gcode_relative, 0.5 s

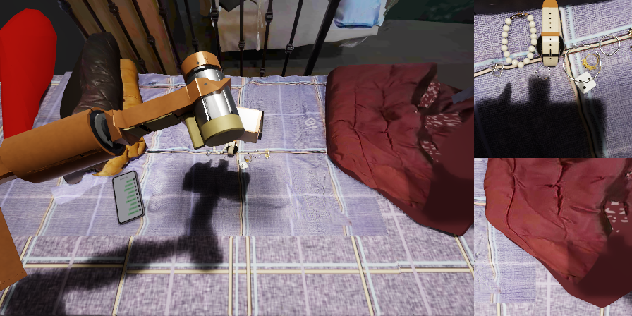R 428 -460 327, 28 0 -96, 2 -100 1, 84. L 448 24 163, 30 -7 -95, -22 -98 0, 84. Camera 170 2 586, 45 0 -89, 0 -100 0

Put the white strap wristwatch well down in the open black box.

T2 G91 G1 X11.7 Y-6.5 Z-34.9 A-0.1 B0.0 C0.1 S83.7
